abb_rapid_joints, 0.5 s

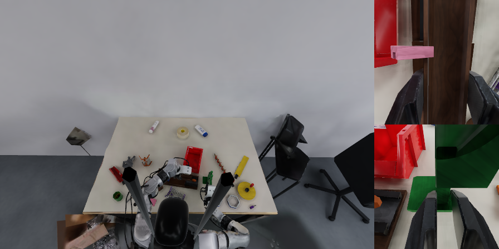R joints -24 -63 55 -17 60 -22 -45, 317 -173 62, 96 0 -26, -1 -100 -5, 12. L joints -98 23 -76 44 -17 35 -73, 349 7 79, -2 -24 -97, -100 8 0, 37. Camera -49 -47 1061, 65 3 -76, 6 -100 1
T_ROB_R: MoveAbsJ [-24.0,-62.9,55.1,-17.4,60.1,-21.7,-44.9], vmax, fine, tool0;
T_ROB_R: g_MoveTo 11.9;
T_ROB_L: MoveAbsJ [-98.3,22.9,-76.0,44.0,-16.9,35.4,-72.9], vmax, fine, tool0;
T_ROB_L: g_MoveTo 36.9;

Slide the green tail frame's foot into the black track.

T_ROB_R: MoveAbsJ [-23.2,-62.6,55.7,-17.6,59.6,-22.5,-44.5], vmax, fine, tool0;
T_ROB_R: g_MoveTo 0.0;
T_ROB_L: g_MoveTo 0.0;
